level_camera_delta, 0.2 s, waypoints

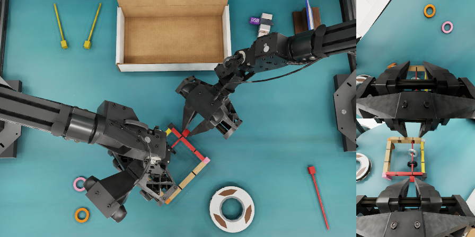R 22 721 129, -53 66 -54, -71 0 70, 11. L -90 717 17, -24 94 -24, -71 0 70, 37. Camera 766, 0 98 21, 100 0 0

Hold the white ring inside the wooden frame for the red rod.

R494500496500500500489 L500500499500500500499
